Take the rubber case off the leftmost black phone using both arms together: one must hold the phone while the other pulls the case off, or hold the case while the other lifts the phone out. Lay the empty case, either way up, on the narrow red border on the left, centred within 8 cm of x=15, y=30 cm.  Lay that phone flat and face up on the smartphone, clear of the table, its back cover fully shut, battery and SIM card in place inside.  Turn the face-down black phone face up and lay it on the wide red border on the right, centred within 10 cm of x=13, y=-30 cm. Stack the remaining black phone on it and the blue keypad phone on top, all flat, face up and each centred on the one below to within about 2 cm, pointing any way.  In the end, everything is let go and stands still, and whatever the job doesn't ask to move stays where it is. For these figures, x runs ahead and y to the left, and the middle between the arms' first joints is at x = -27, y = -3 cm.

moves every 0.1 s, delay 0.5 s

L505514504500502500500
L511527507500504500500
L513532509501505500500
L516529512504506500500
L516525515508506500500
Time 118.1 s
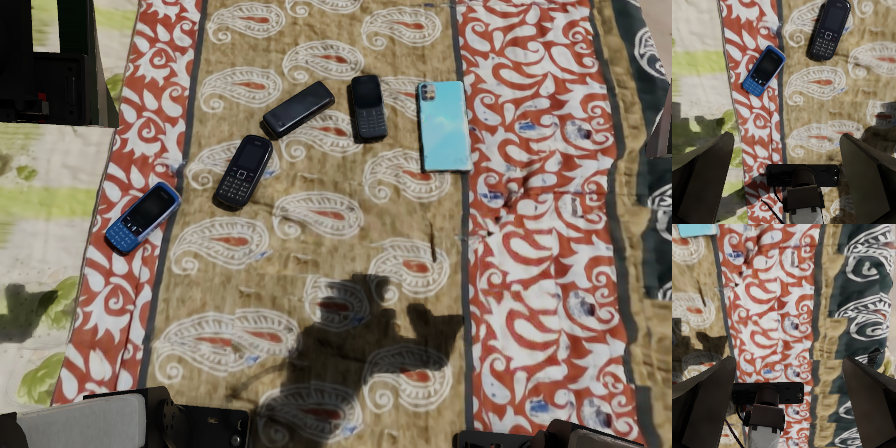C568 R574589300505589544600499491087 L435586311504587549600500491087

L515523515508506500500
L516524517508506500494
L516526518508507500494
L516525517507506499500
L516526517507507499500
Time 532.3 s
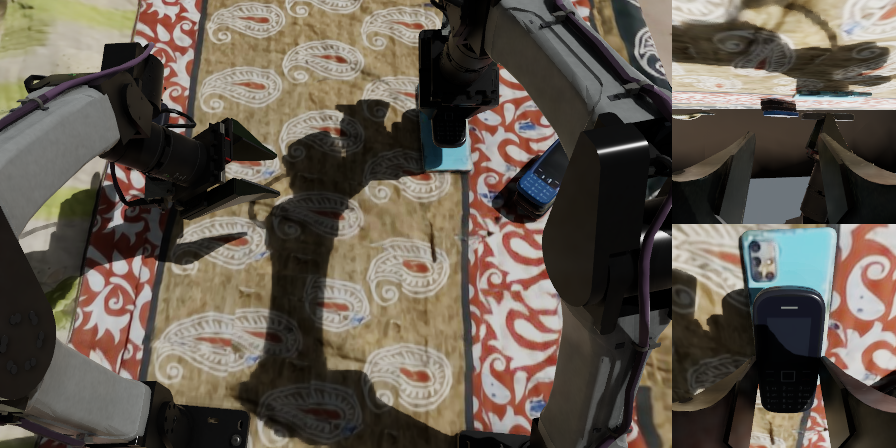C568 R534647350501594534600499499048 L472641320558581505490500600051

R502523501497498499490
R502522501497498499490
R502521501498498499490
R502520501
R502520501
R502520501
R502520501
R502520501
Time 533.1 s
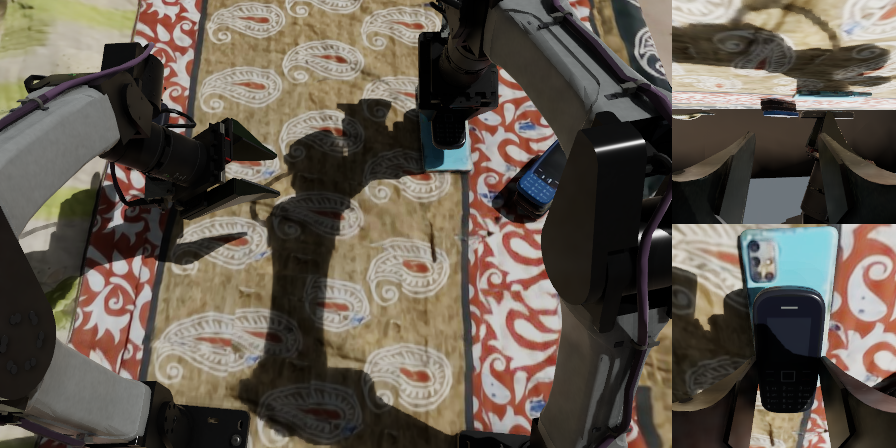C568 R534648349501594534600499499048 L472641320558581505490500600051

R502518501
R501513501
R501506501
hold
hold
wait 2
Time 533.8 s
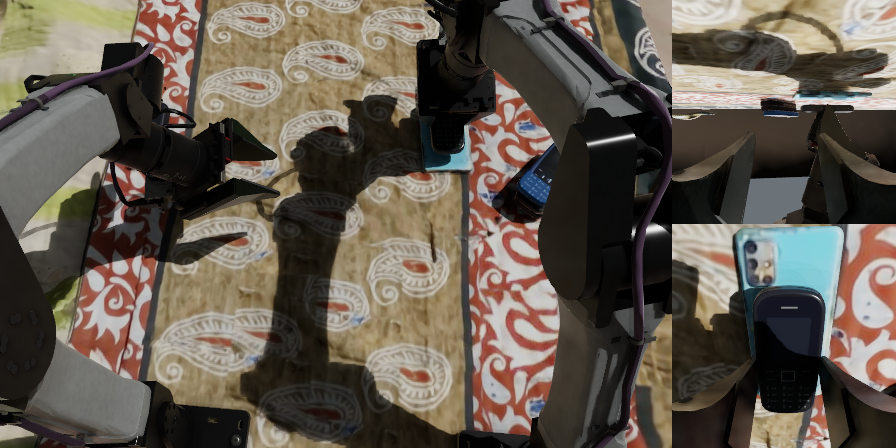C568 R534652349501595532600498500048 L472641320558581505490500600051

hold
hold
hold
hold
hold
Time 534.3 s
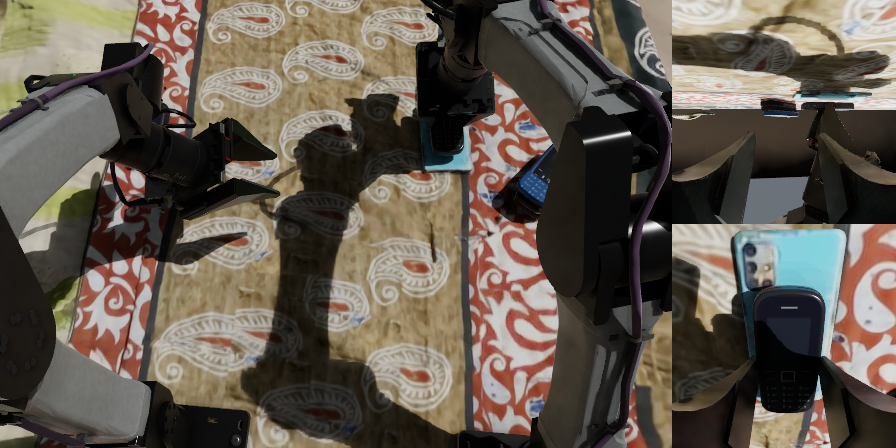C568 R534653350501595532600498500048 L472641320558581505490500600051

hold
R500501500
R500503500
R500505500
R500506500
R500506501
R500505501
R500504502
R500504501
R500503501
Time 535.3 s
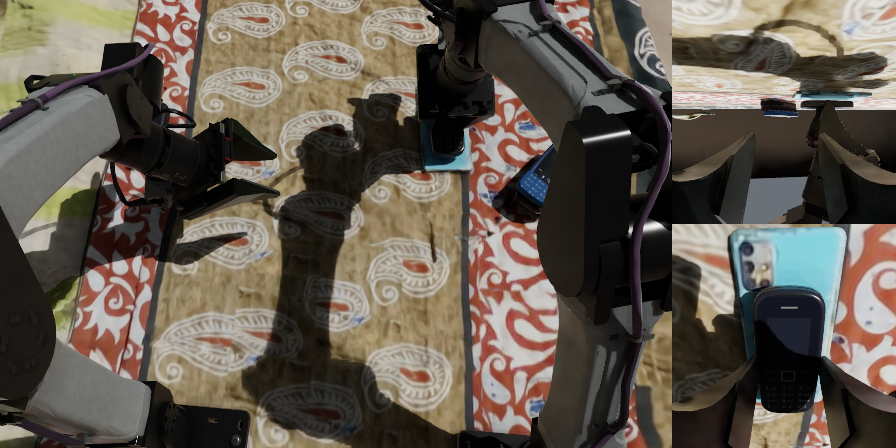C568 R535654349502595532600498501048 L472641320558581505490500600051

R500504500
R500504500
R500504499
R500503499
R500503500
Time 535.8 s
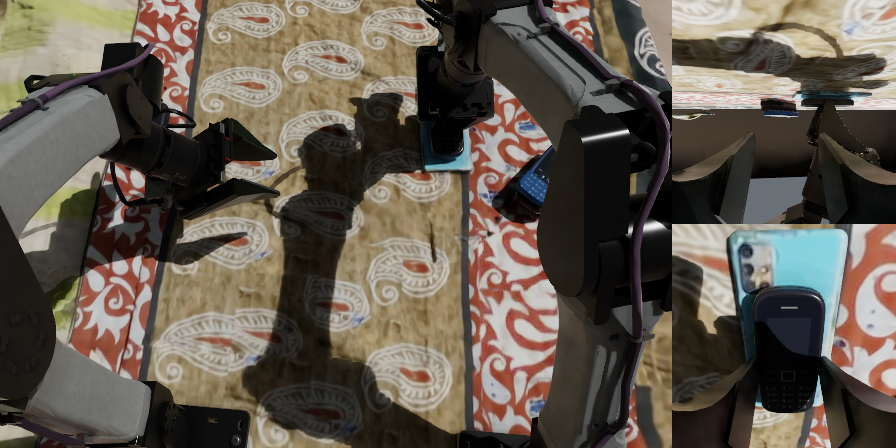C568 R535655350501594533600498501048 L472641320558581505490500600051

R500502500
R500502500
R500502500
R500502500
R500502500
R500502500
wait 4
R500501501
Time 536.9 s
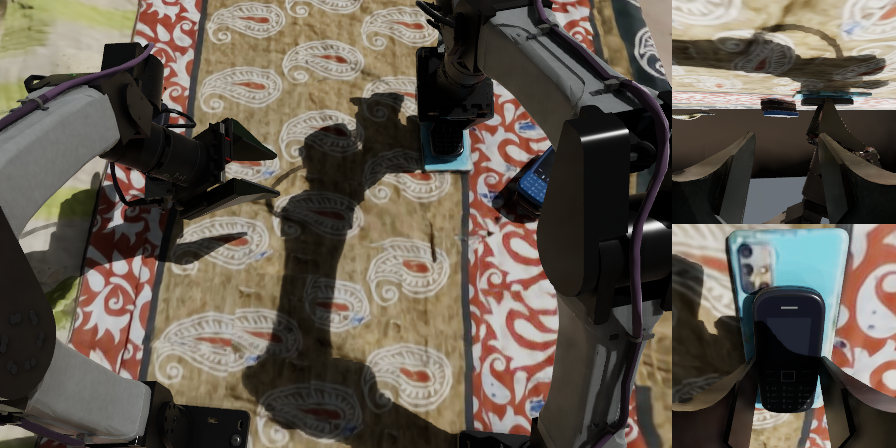C568 R535656350501595532600498501048 L472641320558581505490500600051

R499501501
R500501501
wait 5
R499501500500500500525
R499501500500500500525
R500501500500500500519
hold
hold
hold
hold
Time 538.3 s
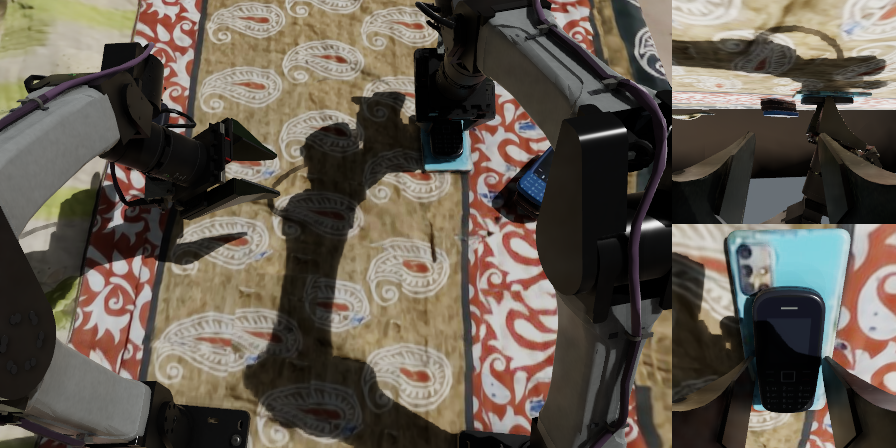C568 R535656350501595532600498501062 L472641320558581505490500600051

R500493499
R500486499
R500471498
R500458497
R503449488501500500500
R507446476501501500500
R513442459503502500506
R517436449506503500506
R519437441508504500507
R520440442509505500500
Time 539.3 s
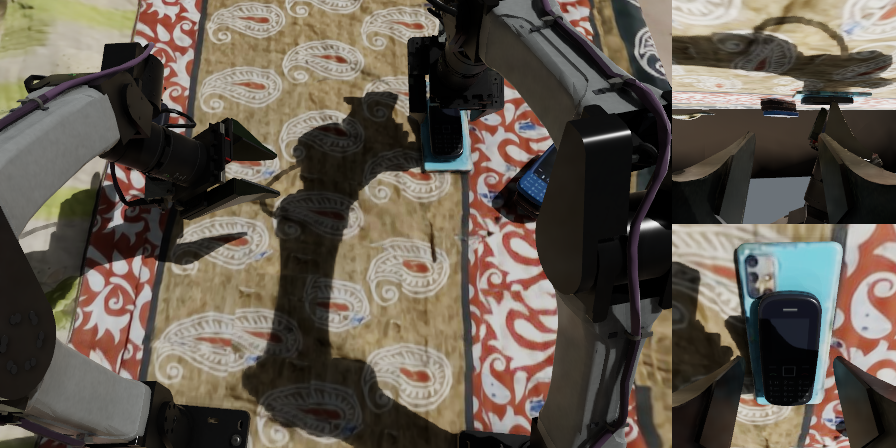C568 R534651352501594534600499501072 L472641320558581505490500600051

R520446441509505500507
R520449441508505500505
R518458448507505499505
R515465456505505499500
R511479471502504499500
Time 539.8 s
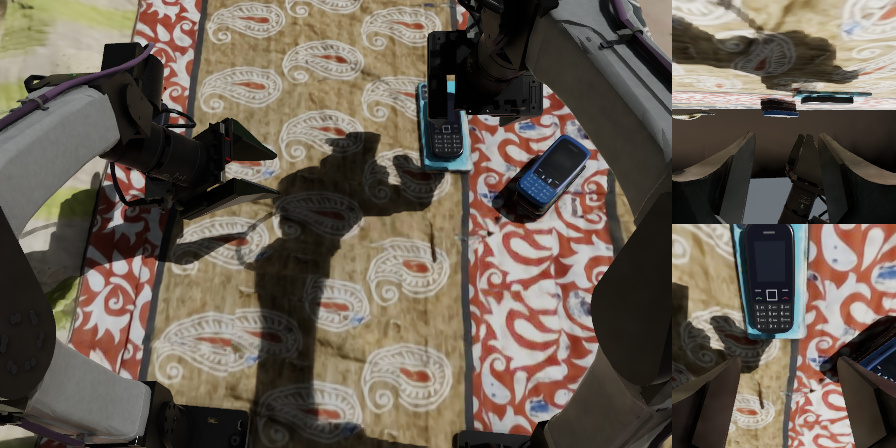C568 R539634337501592538600500499079 L472641320558581505490500600051

R508490480500504498500
R506495486499503498500
R505494487499503498500
R505492488500503498500
R505492489501503499500
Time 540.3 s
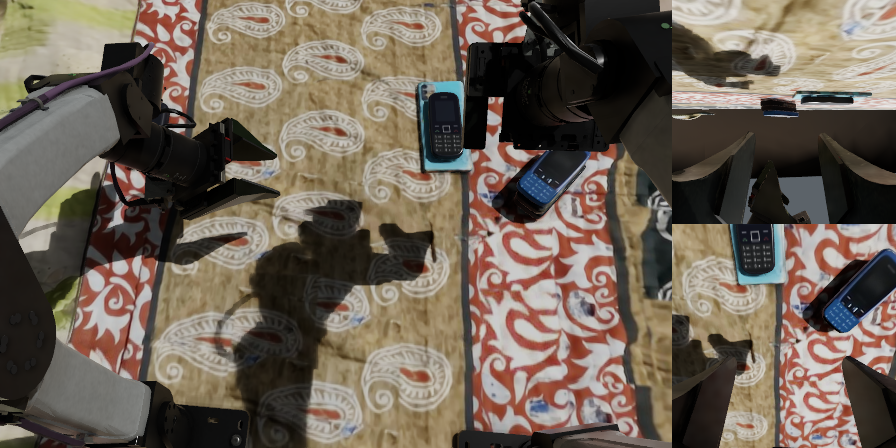C568 R545618320501587548600502496086 L472641320558581505490500600051

R505492490501503499500
R505492490501503498500
R505491490501503499500
R505491490501503499500
R505491490501503499500
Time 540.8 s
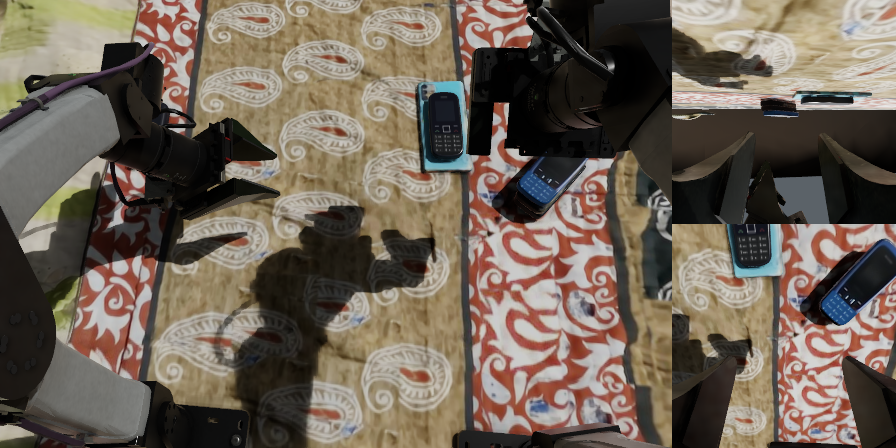C568 R545618318501588547600501495086 L472641320558581505490500600051

R504491490501503498500
R504491490501503499500
R504492491501503499500
R503493492501503499500
R503493492501503499500
R503493492501503499500
R504493492
R504493492
R503494494
R502496495
R502497495
R502497495
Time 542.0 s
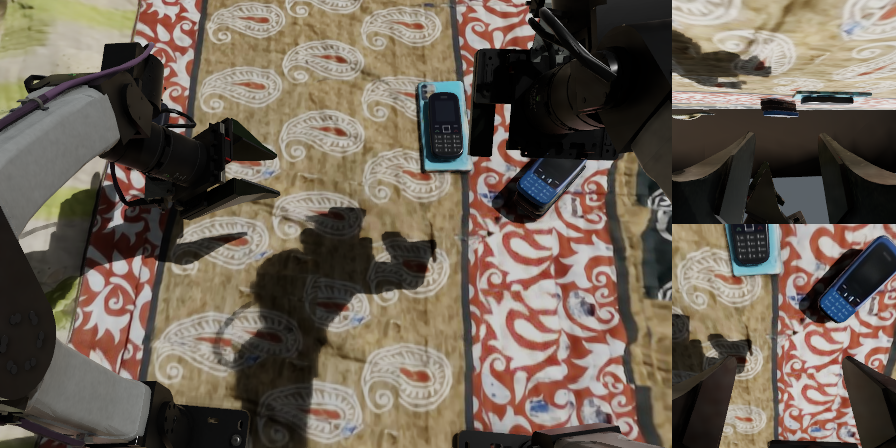C568 R546618318502588547600501494086 L472641320558581505490500600051

R502497496
R502497496
R502497496
R502497496
R502497496
R502497496
R501497497
R500499498
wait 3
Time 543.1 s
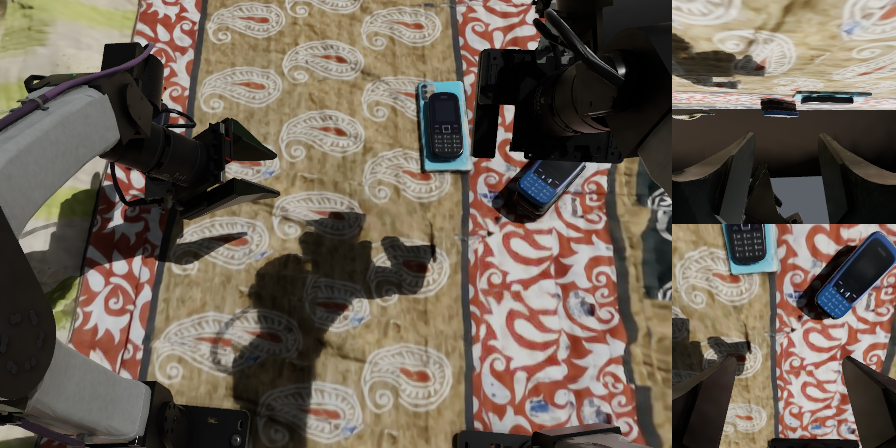C568 R546616317503588548600501493086 L472641320558581505490500600051

L499490498
L498479497
L497467495500503503500
L495456494502506506500
L493459492503510511510
L492469486502514515510
L491479482500516518514
L492483480499518520508
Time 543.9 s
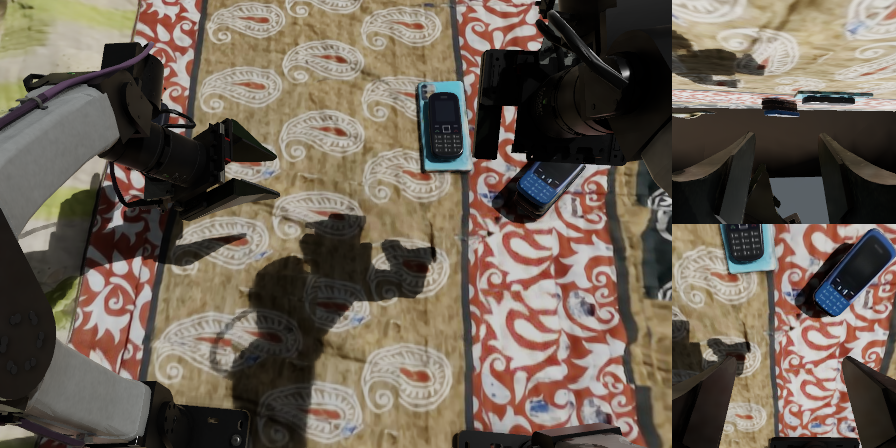C568 R547616316504588548600500492086 L472640320558581504490502600051

L491484480499519521512
L489486481499519521508
L488488482498519521512
L487491482497518522508
L488494484497516519508
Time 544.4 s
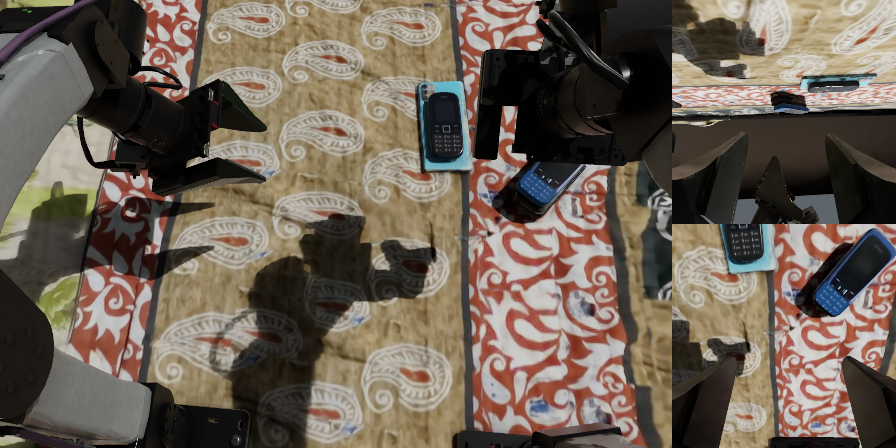C568 R547616316504588548600500492086 L470626320548588503502495600066

L488497485496513517500
L489500489496508512500
L490502492496505509500
L492503494497504506500
L494503496498503505500
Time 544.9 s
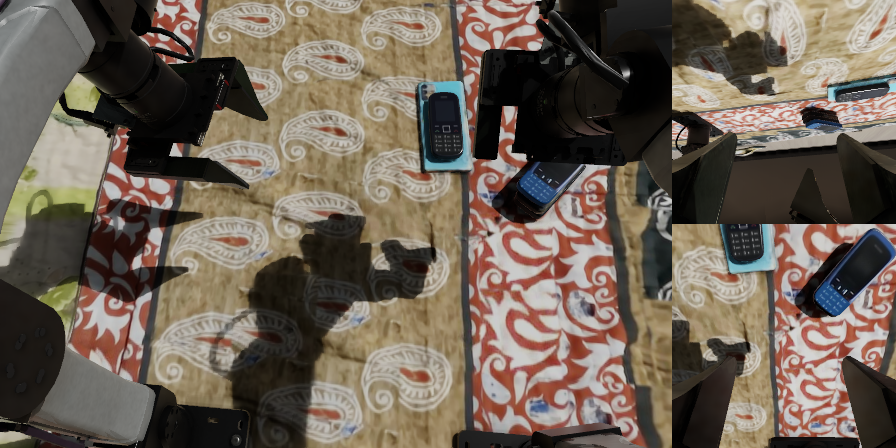C568 R547616316504588548600500492086 L469618317528596499524494597083

L496502497498503504500
L496502497498503504500
L496502497498503503500
L496502497498503503500
L497502498498502503500
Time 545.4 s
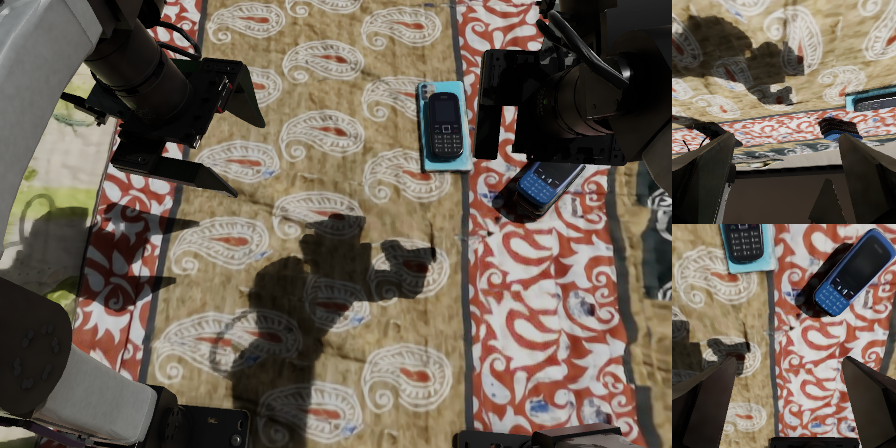C568 R547616316504588548600500492086 L467617314520598496531498595086

L497502498498502503500
L497502498498502503500
L497502498498502503500
L497502498498502503500
L497502498498502503500
L497502498498502503500
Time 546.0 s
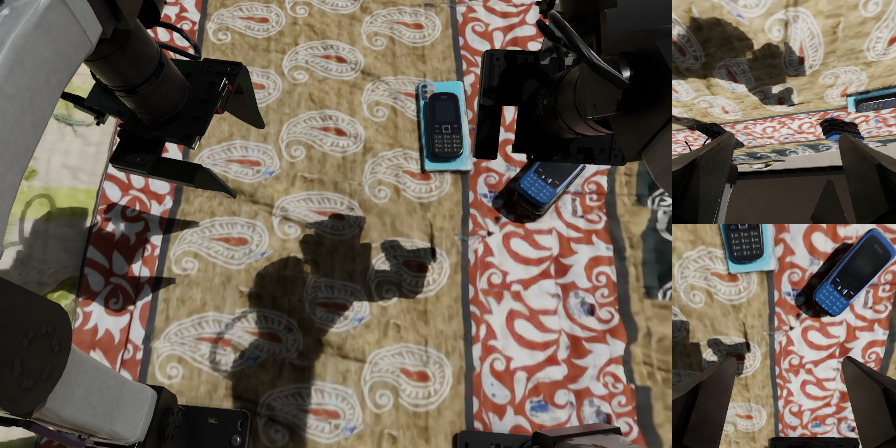C568 R547616316504588548600500492086 L467617314519598496531498595086

L498501498499502502500
L499500498
hold
hold
hold
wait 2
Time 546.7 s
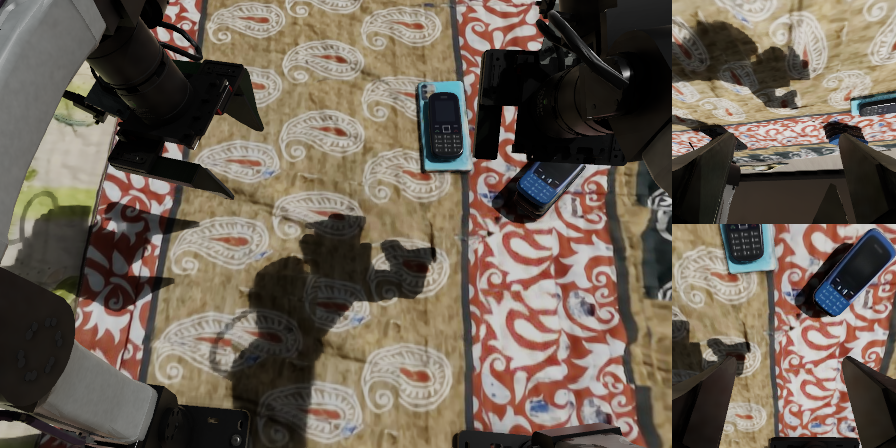C568 R547616316504588548600500492086 L466618314517598494533500595086

hold
hold
hold
hold
hold
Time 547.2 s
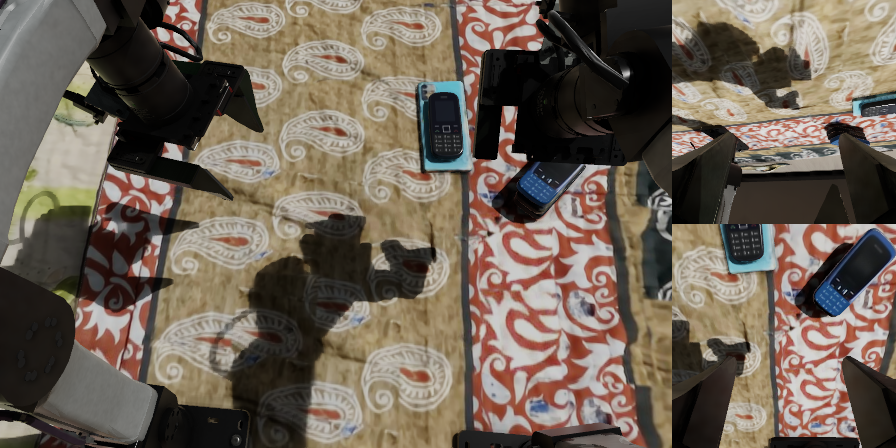C568 R547616316504588548600500492086 L466618314517598494533500594086

hold
hold
hold
hold
hold
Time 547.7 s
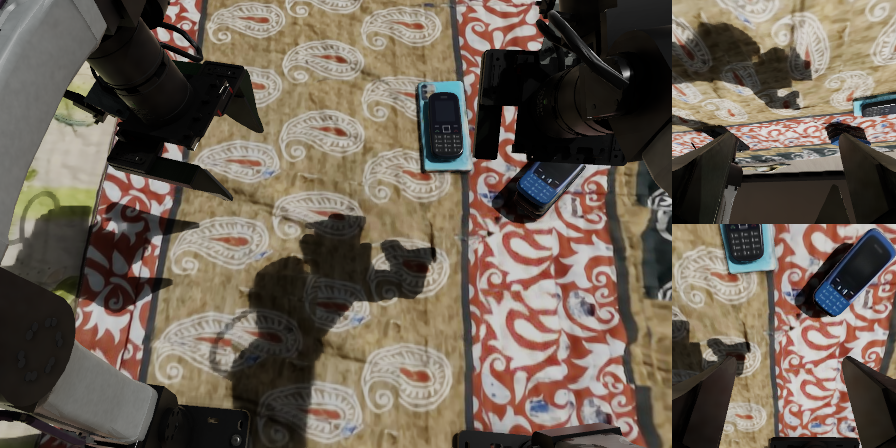C568 R547616316504588548600500492086 L466618314517598494533501594086

done
